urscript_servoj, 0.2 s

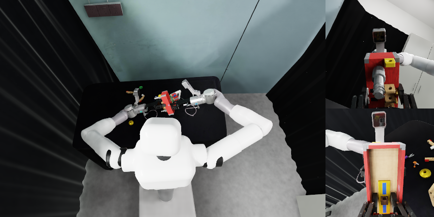R joints 102 64 -116 -103 95 18 45, 379 -48 272, -2 91 -41, 88 -18 -45, 26. L joints -58 42 86 -82 -101 -11 -66, 395 -7 288, 2 -91 41, -87 18 46, 60. Camera -193 4 1278, 48 0 -88, 0 -100 0
servoj([1.7890, 1.1106, -2.0310, -1.7939, 1.6543, 0.3087, 0.7921]) # right
rq_move(165) # right
servoj([-1.0037, 0.7318, 1.5046, -1.4331, -1.7622, -0.1976, -1.1526]) # left
rq_move(44) # left

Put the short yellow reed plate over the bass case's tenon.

servoj([1.8222, 1.1749, -2.0319, -1.7789, 1.6186, 0.3473, 0.8720]) # right
rq_move(167) # right
rq_move(189) # left
